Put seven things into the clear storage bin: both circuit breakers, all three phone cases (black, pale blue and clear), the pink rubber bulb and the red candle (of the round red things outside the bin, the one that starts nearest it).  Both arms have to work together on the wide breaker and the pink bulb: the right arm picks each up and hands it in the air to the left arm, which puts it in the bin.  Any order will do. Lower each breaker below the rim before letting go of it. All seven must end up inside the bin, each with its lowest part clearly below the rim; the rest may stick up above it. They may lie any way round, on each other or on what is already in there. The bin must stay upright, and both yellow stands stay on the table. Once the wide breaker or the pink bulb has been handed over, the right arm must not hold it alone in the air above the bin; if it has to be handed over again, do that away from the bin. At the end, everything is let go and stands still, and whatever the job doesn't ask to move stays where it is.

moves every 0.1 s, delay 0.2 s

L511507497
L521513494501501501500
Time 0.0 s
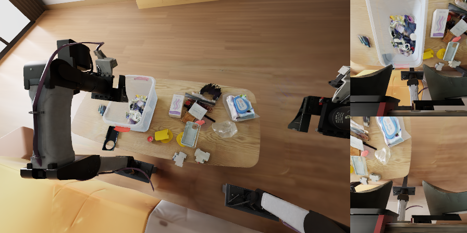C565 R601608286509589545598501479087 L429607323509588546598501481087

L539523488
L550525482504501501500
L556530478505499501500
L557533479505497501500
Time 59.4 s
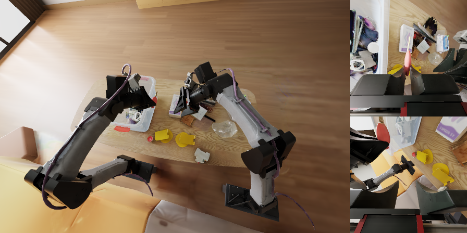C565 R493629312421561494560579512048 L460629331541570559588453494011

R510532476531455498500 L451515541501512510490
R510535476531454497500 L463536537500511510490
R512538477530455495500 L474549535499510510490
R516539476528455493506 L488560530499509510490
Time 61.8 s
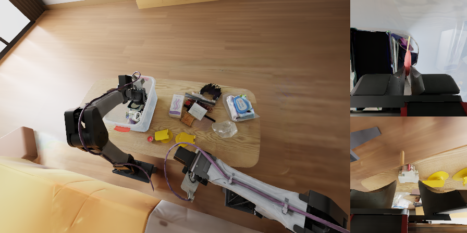C565 R518666261499600496411501546063 L439669355531583547595474483011

R504504503502498497500
R504504503501499497500
R502503502
R501503501
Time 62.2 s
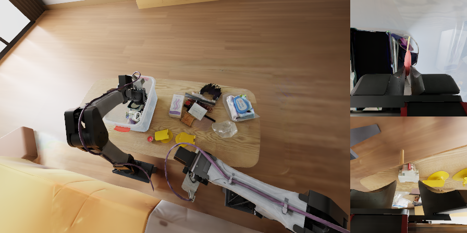C565 R519666261500600498411501545063 L439669355531583547595474483011

R501503500
R501503500
R501503500
R500503499
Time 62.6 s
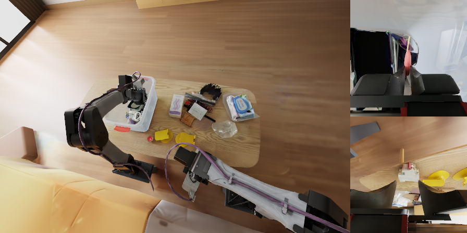C565 R519666262501600499410501544063 L439669355531583547595474483011

R500502499
hold
hold
hold
L500500500500500500514
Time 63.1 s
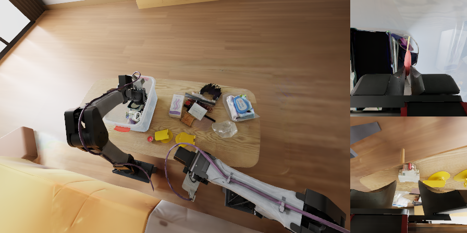C565 R519667262502600499410502544063 L439669355531583547595474483011

L500500500500500500511
L500499500500500500508
hold
L498493500
L495487501
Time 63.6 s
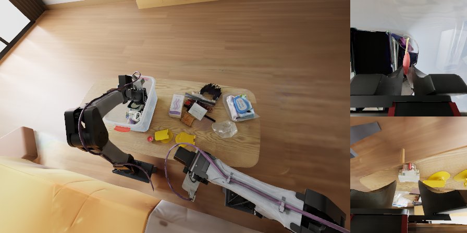C565 R519667262502600499410502544063 L439669355531583547595474483021

L491471501501502501500
L488455504503504502500
L490434499508509504500
L491420492512513506500
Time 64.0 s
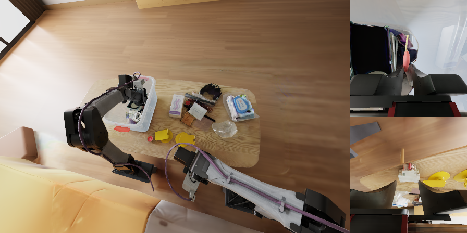C565 R519667262502600499410502544063 L439669352531585543595474484021

L496412478515516508500
L500411471516518509500
L509423459515519510500
L519434454514520511500
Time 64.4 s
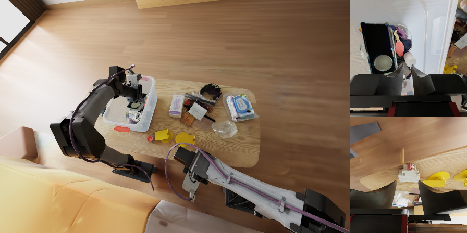C565 R519667262502600499410502544063 L437649345530587540594479473021

L529452447513519511510
L533463445513518511510
L534482439510516511517
L533500435507514512511
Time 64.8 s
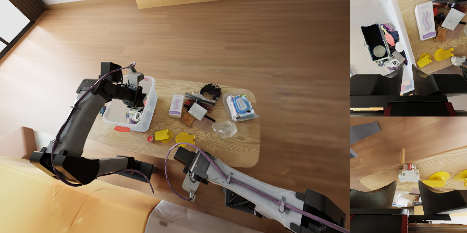C565 R519667262502600499410502544063 L446631329532585542587492451028

L525519437505511512517
L518530440505509512511
L503542450506508511516
L494549459508508510511
